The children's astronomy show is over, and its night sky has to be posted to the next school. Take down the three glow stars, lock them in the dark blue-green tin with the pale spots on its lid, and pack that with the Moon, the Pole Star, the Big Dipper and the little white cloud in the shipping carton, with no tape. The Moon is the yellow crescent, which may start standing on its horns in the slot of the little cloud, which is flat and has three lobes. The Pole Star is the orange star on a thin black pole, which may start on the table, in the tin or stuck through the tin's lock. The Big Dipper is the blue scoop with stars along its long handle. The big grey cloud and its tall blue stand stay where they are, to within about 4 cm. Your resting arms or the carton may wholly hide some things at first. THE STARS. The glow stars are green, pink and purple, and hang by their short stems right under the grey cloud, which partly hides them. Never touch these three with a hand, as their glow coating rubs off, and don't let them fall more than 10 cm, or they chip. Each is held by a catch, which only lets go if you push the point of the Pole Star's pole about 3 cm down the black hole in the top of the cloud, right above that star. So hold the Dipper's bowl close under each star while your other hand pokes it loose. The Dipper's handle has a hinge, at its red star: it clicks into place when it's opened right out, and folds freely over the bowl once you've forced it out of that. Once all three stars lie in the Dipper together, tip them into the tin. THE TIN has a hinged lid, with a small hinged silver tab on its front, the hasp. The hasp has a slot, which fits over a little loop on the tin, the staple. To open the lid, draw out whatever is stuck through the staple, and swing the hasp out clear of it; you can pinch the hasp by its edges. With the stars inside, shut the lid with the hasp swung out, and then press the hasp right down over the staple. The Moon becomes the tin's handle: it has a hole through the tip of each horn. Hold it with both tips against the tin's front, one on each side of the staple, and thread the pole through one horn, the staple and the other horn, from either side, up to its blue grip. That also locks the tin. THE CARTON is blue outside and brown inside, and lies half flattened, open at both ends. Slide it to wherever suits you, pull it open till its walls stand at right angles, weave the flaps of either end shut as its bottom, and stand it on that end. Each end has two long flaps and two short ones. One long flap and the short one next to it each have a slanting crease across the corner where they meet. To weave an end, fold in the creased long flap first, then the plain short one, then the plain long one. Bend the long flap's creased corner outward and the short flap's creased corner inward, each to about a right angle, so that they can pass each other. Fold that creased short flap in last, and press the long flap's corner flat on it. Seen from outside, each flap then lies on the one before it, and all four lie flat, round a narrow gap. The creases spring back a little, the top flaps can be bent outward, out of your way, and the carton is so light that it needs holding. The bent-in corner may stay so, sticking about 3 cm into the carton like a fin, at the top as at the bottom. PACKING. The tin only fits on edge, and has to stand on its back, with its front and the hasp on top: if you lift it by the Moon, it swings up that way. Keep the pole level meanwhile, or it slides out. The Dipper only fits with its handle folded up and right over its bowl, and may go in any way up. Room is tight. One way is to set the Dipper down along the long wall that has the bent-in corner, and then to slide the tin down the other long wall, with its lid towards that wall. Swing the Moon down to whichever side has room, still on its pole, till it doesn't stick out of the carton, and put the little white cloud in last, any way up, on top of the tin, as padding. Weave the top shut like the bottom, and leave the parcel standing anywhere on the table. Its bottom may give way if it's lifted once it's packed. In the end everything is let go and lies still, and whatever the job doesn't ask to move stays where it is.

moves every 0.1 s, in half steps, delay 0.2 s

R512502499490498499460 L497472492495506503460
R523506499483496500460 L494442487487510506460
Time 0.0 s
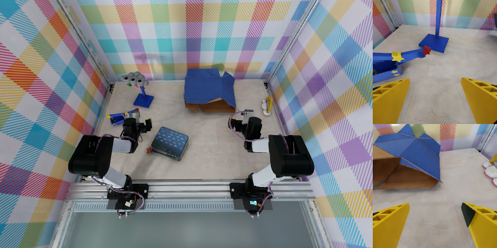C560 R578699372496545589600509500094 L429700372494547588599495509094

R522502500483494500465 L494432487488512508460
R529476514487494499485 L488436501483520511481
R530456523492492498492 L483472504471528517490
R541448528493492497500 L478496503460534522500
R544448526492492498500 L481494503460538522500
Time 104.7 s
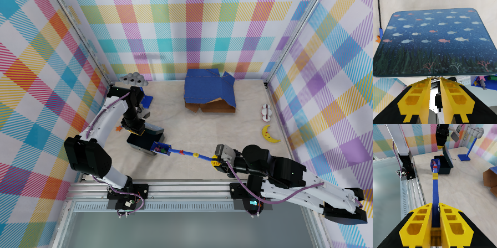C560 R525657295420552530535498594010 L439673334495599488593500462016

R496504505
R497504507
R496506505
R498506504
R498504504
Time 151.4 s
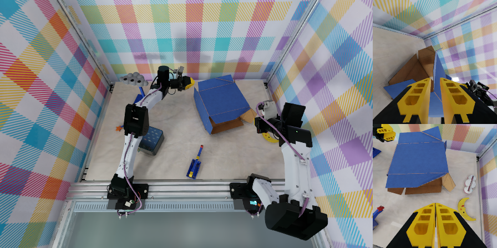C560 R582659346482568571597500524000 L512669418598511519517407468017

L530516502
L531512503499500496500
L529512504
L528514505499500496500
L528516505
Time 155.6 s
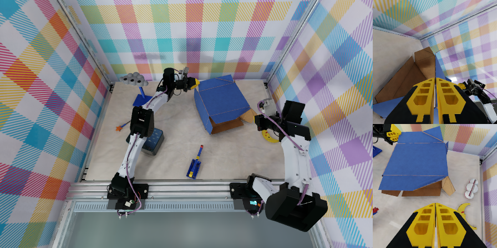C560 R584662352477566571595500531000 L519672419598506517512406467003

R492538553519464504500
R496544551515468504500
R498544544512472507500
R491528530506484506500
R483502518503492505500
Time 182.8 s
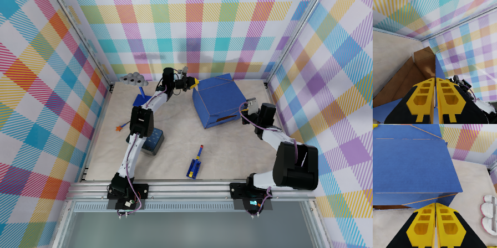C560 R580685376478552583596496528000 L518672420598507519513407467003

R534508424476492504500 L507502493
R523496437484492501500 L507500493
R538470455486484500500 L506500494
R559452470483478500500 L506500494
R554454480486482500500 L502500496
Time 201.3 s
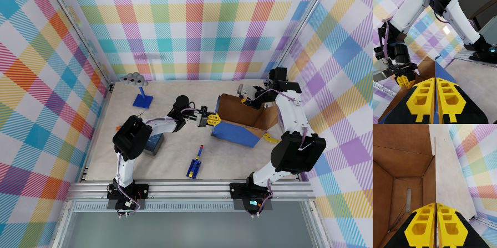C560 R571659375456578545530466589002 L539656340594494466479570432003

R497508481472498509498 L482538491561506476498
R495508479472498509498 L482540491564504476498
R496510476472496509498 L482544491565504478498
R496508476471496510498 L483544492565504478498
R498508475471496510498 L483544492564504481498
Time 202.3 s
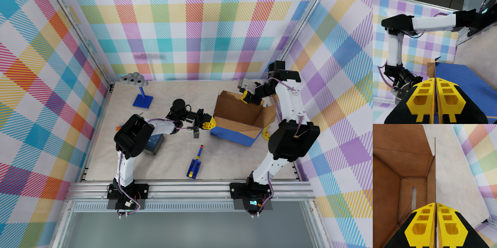C560 R571659377452581534533481593002 L535662339592497462497598483003

R499504477477494506498 L485532496543506485498
R500504476481494503498 L487526494537506487498
R502504474484496501498 L488518493531506489498
R504506473487496499498 L493510493525506490498
R505506475487496499498 L493508493522504490498
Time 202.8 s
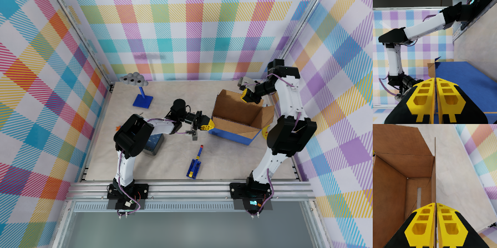C560 R570658378449581528533488594002 L533666340592500461500600500003

R505506475488494501498 L496506493520504491498
R505506475488494501498 L496506493519504489498
R504508478490494499498 L497504495518504491498
R502510482490494499498 L498502497516502492498
R500512483493494500498 L499502498514502493498
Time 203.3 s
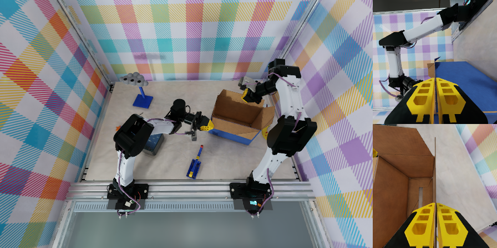C560 R571658377449581527534490594002 L533667339592500460501600503003

R498512487493494500498 L499500498513502494498
R497514488494494499498 L500500500510500493498
R498514489494496499498 L500500500510500493498
R498514489494496499498 L500500500508500494498
R499514491494496499498 L500498500507500496498
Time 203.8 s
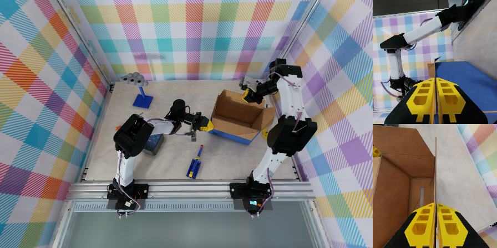C560 R571657376448582526533491594002 L532667339591500459503600506003

R501514490494496499498
R499514491494498499498
R499514491494498499498
R499514491494498499498
R499516491494498499498
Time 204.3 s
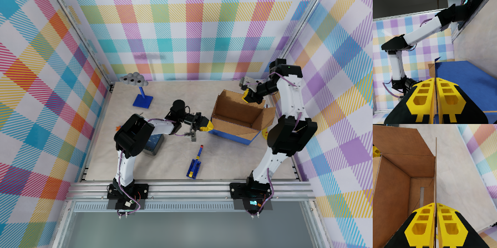C560 R571657376448581526533491594002 L532667339591500459504600508003

R499516491494498499498 L501498502502500499520
R499516491494498499498 L501498502502500499520
R501514490493500500498 L502500503492498506514
R501504494493506500498 L503506505477498513500
R502504496493508500498 L504508502472498516500
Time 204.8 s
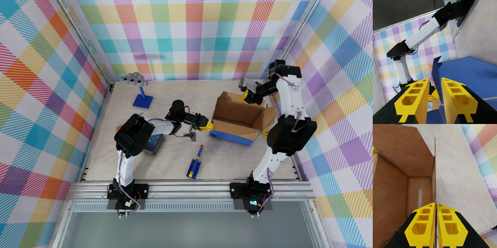C560 R571659375448582524528490595002 L532666338591498458512597522021

R502504496493508500498 L504506502472498516500
R502504496493508500498 L504506502474498515500
R502504496493508500498 L504502502477498513500
R502504496494506499498 L503498501484498508500
R502502496496506501498 L503494501489498505500
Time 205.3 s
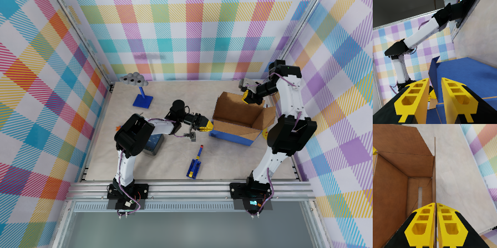C560 R571659375448582524529491595002 L532668339591500458508598516022

R501502497496506501498 L503492501494498502500
R501502497496504501498 L503492501
R501502497496504501498 L503492501
R501502497496504501498 L502492503
R501502497496504501498 L502494503
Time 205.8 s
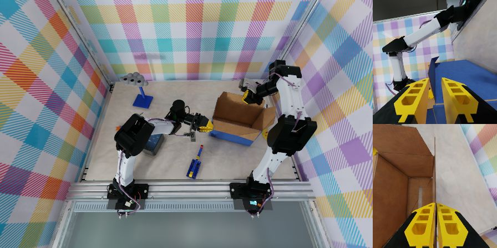C560 R571659375447582524529491595003 L532668338591500458505599509022

L502492503
L502494503
L502494503
L502494503
L473496513502496499514
L445496525500496500514
L420496527499496498508
L425500517
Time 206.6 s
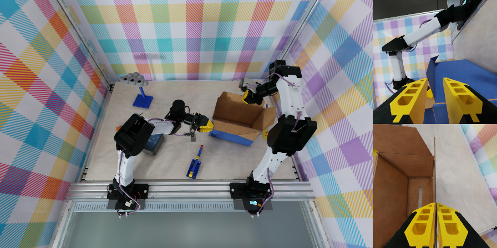C560 R571659375447582524530492595002 L530667340592500460504599509035

L425500485490496499500
L423496458482490498500
R511502495496518501498 L420492443474482498500
R522502493492534503498 L427482448473474496500
R530502492489548505498 L432480456473468496500
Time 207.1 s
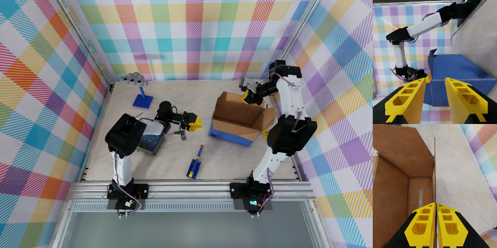C560 R571659375448582524532493595002 L516669341596498472501600495036

R537502497489554505498 L436482459472464497500
R547502498486556507498 L437486460470462498500
R554502498485558510498 L438490465470462498500
R560502496485556510498 L438496465467462501500
R559502491485556510498 L437504467462462501500
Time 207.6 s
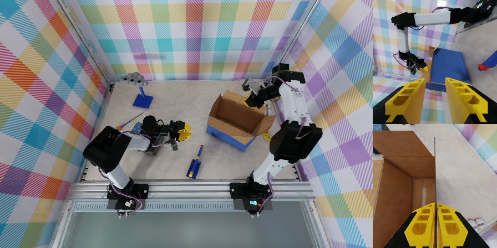C560 R574659371450581530558505581002 L503666331600496497503597476036

R559502487485554513498 L437512467459460503500
R559502484486552514498 L438518469455460504500
R562502485489552512498 L442520471453462505500
R565502485491552508498 L446526474451462506500
R547502488503538486498 L449536479446464510500
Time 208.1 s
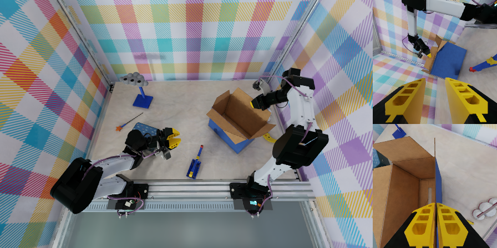C560 R583659368451579537580523556003 L490661324597496524514591461036

R532500493514524467498 L452550482443464512500
R521500498514512464498 L457560486437464514500
R521500503510506472498 L460566491435464515500
R523500509505502479498 L461556492438464515500
R523500509505502482498 L459538496443462512500
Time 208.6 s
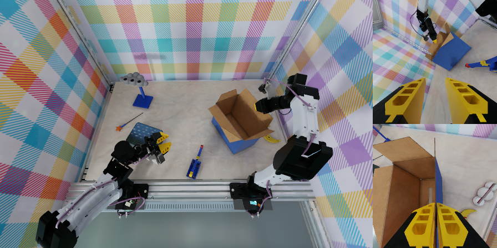C560 R585659364460580545588520543002 L481659319589502545525582448036

R523500509505500482498 L459520493449462510500
R523500509505500482498 L458516495452462508500
R521500510505500482498 L458514495454462507500
R521500510505500482498 L456512496456460506500
R520500508505500482498 L458506495457460505500
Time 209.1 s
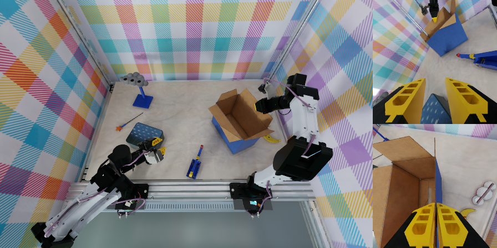C560 R585659364461580546588520542002 L472664317573528562536562430036

R520500508505500482498 L459500493461462502500
R520500508505500482498 L459504496460462501500
R520500508505500482498 L460514498458462502500
R520500508506500484498 L460524501456462503500
R519500507504500485498 L462526497455464501500
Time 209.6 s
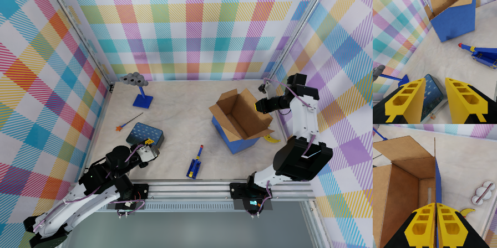C560 R586659364461580546589519542002 L463665315555547569552546428036

R516500506504498485498 L462532497452466501500
R516500506504498485498 L463538498451468499500
R516500506504498485498 L464544500453470498500
R516500506504498485498 L473550496453478495500
R516500506504498485498 L479548497456480491500
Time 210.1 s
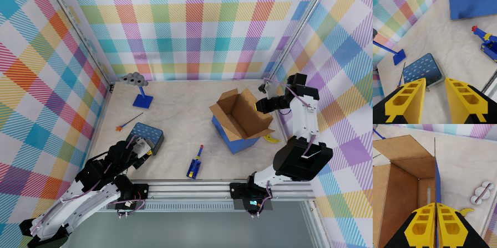C560 R586659364462580546589518542002 L453671316535566567568531434036

R516500506504498485498 L481544503457482490500
R516500506504498485498 L483542507459480489500
R516500506504498485498 L482542509459482489500
R516500506504498485498 L486536512464484490500
R516500506504498485498 L490528514471488488500
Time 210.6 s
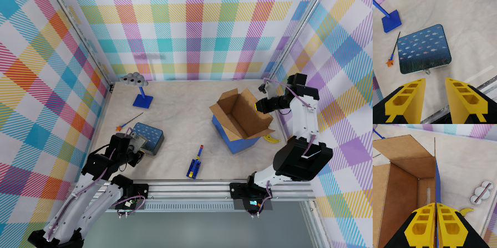C560 R586659364462580546589518542002 L440683316515585550585515449036

R515500504504498488498 L499522513478494488500
R515500504504498488498 L508510512487500487500
R513500506504498488498 L512508511489502488500
R513500506504498488498 L511506512491502487500
R515500504504498488498 L509508513489502488500
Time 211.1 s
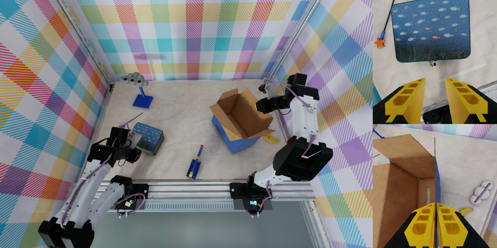C560 R586659364462580546589518542002 L434688317508592538591509459036

R513500506504498488498 L511508512489502488500
R513500506504498488498 L513506513492502488500
R513500506504498488498 L512506514492502488500
R513500506504498488498 L509506513492500488500
R513500506504498488498 L512504514494502487500
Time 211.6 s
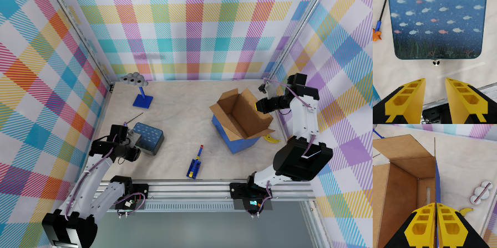C560 R586659364463580546589518542002 L432691317505595531593507464036

R513500506504498488498 L518500512498504487500
R513500506504498488498 L521496513501508487500
R513500506504498488498 L522494512503508486500
R513500506504498488498 L522496512501508487500
R513500506504498488498 L522496512501508487500
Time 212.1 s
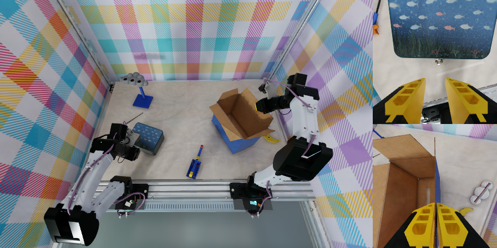C560 R586659364463580546589518542002 L431692318504596527594506467036

R513500506504498488498 L519496511501508487500
R513500506504498488498 L517496510502506489500
R513500506504498488498 L511496509503504493500
R513500506504498488498 L508496509505502497500
R513500506504498488498 L503498508
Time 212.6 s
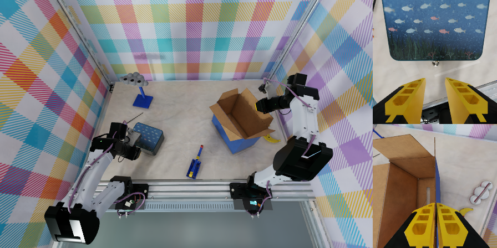C560 R586659364463580546589518542002 L433692318510596527593500464036

R513500506504498488498 L501498504
R513500506504498488498
R513500506504498488498
R513500506504498488498
R513500506504498488520
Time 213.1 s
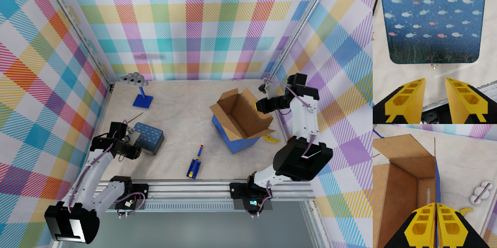C560 R586659364463580546589518542002 L433692319511595528593500464036

R513500506504498488520
R510496508505496489514
R500476522517492496500
R493468526522492500500
R493468526522492500500
R492468524520492501500
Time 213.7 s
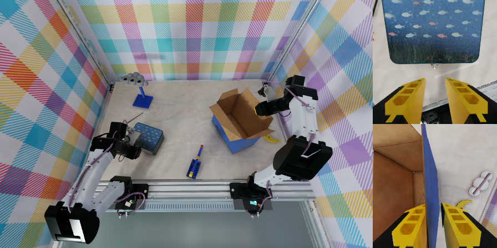C560 R589663361469586540591515538021 L433692319511595528593500464036

R493470522518494502500
R492472517517496503500
R493476512512496504500
R494480506508498502500
R497484502
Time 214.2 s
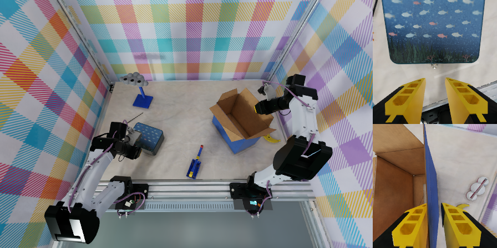C560 R589662364468584545590513541021 L433692319511595528593500464036

R499492498
R499494496
R499496496
hold
hold
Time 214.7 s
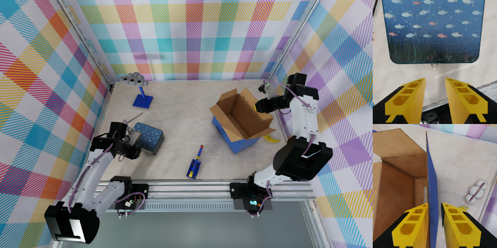C560 R588660365467582547590512542021 L433692319511595528593500464036

hold
hold
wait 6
R506476498506502487515
R513448498514502474515
R512420499521502467508
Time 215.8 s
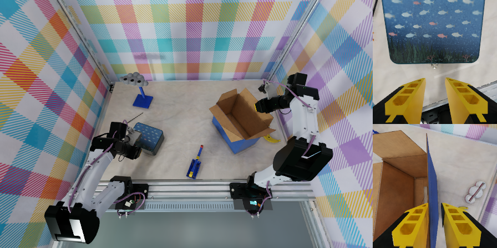C560 R588659365467582547590511542024 L433692319511595528593500464036

R508406497525502466500
R483438482517486472500
R462476468505470475500
R445504457494458477500
R438510455493452478500
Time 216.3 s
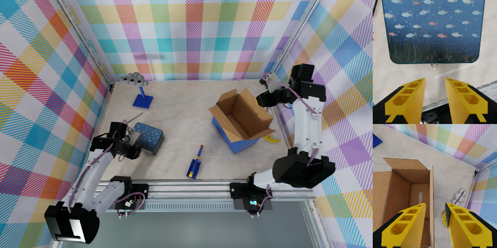C560 R584642364477577560587489548035 L433692319511595528593500464036

R438506450494450477500
R437500449499448477500
R435498447500448478500
R435498447500448478500
R437502449497448478500
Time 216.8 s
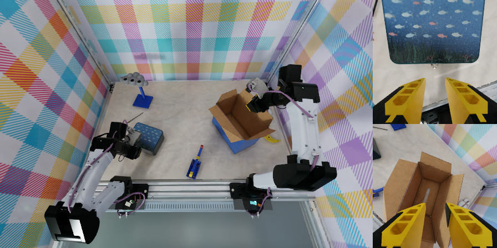C560 R569642356467580550565481574035 L433692319511595528593500464036

R438506450497448478500
R442514452499448477500
R445522450499450477500
R448534451498450475500
R449546450498450475500
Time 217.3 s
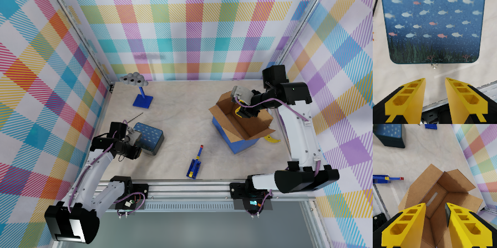C560 R555640348460583539536475590035 L433692319511595528593500464036

R454564449495450475500
R457578450495452475500
R476566468495466479500
R474562472498466479500
R469562475501464480500
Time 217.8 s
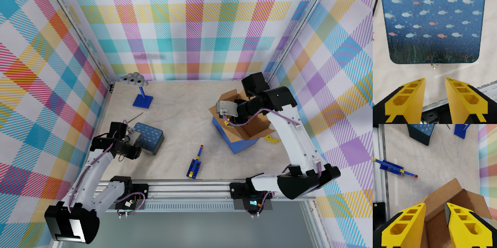C560 R541648337457588523498474596035 L433692319511595528593500464036

R473558477500470483500
R472562476499466481500
R469564475501464480500
R475558481500470483500
R476566482499466481500
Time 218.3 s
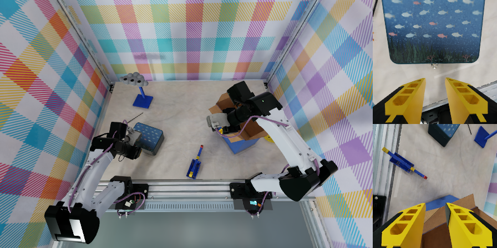C560 R533654330460591514475474593035 L433692319511595528593500464036

R478572488500464476500
R473586485500456471500
R472596483498454468500
R479598490498454465500
R484596494501452466500
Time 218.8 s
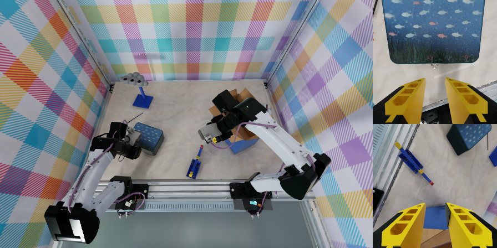C560 R527661325464593506452476585035 L433692319511595528593500464036

R487594494503450464500
R490596492502450463500
R493592493503452464500
R497586495501458466500
R504578495502464470500
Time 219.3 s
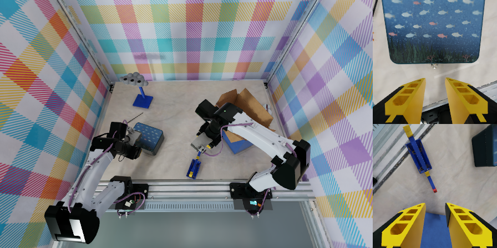C560 R520673322478598499426484565035 L433692319511595528593500464036

R511562498500474476500
R515556497499480477500
R515554497498482475500
R513558494498482475500
R513556494496482476500
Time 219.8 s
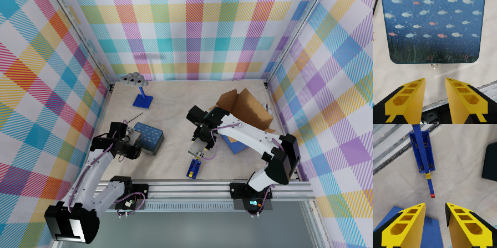C560 R516680321486599499414488549035 L433692319511595528593500464036

R513552494497484478500
R516552494496486476500
R516552494497486478500
R518546495495490479500
R519540497497492481500
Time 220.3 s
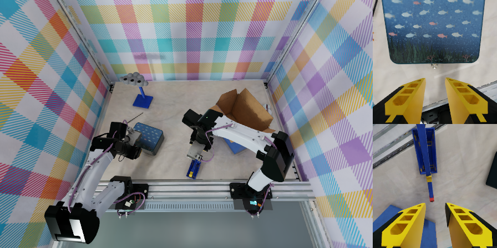C560 R515684320491600498410492542035 L433692319511595528593500464036

R522538497495494482500
R522536497496496483500
R522536497496496483500
R522536497496498483500
R521532495496498483500
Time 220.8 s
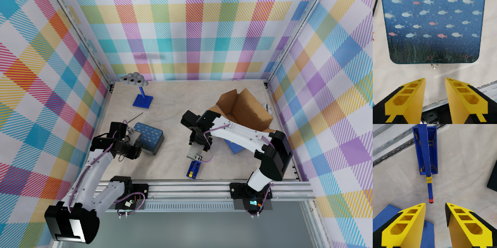C560 R514685320492600499408494540035 L433692319511595528593500464036

R517522496497498488500
R511510498498498494500
R508502497
R505500497
R505498497
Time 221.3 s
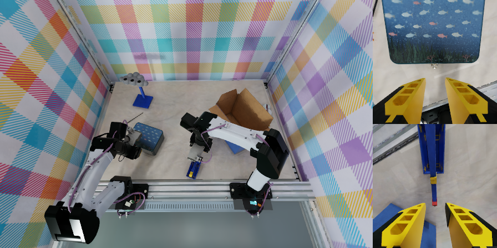C560 R516689320499600497408500539035 L433692319511595528593500464036

R503498498
R503498498
R503498498
R503498498
R503498498
R503498498
R503498498
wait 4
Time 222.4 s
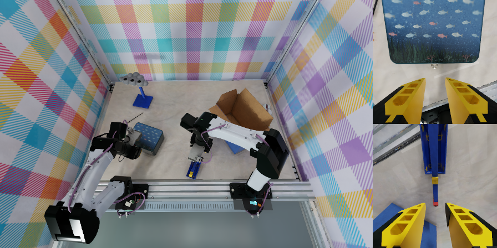C560 R517689320500600497408501538035 L433692319511595528593500464036

hold
R491520504503500505500 L502514513502500499500
R484540506506500508500 L505524525506500498500
R484538508506500508500 L503520527507500500500
R477536513508500512500 L505520533510500501500
R471532515508500512500 L505516535512498499500
R476538511507498510500 L505518533512498499500
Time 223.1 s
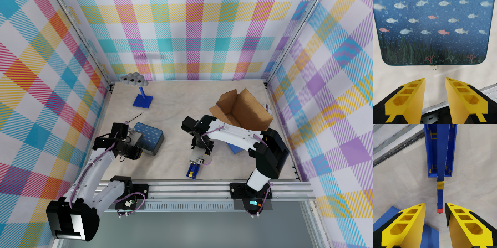C560 R519694319501600496408503538035 L433696319511596526593499464036

R478528510506498508500 L505510528512500499500
R480528509504498507500 L504508524510500501500
R482526505503498505500 L503508519507500500500
R485530503 L504512517
R487530502 L503514515
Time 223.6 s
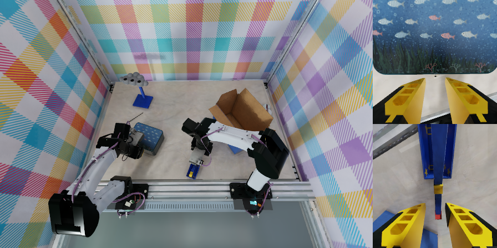C560 R518699319499600497408500538035 L434700322511596527593499464036

R487528502502498503500 L503512515504500499500
R487526502 L503512515
R485522503 L503508515
R486518504 L502504513
R484514506 L503498515507500500500
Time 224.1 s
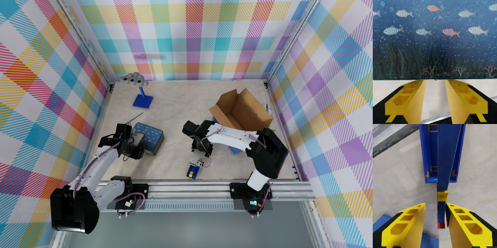C560 R519702318500600496408502538035 L434703322511596525593499464036

R484512506 L503496515507500500500
R484512506 L502496513
R484512506 L502496513
R486510504 L502498511
R489506502 L501498509
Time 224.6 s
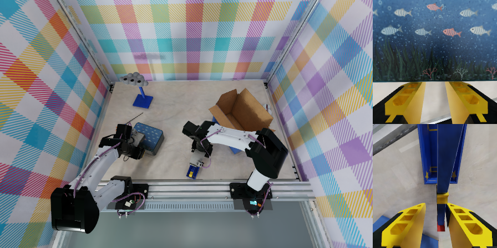C560 R518703318499600497407501538035 L434703322511596526593499465036

R494502502 L501500504
hold
hold
hold
R502500499499502498464 L499500498498500501464
